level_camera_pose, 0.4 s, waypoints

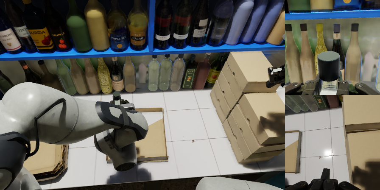R 432 481 448, -14 94 30, 99 14 2, 0. L -120 712 568, -17 17 97, 99 0 17, 27. Camera 962, 0 77 64, 100 0 0
R608620362486594530599514502000 L470678392483517597599500517027

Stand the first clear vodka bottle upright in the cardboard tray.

L470679392483517597598500517056
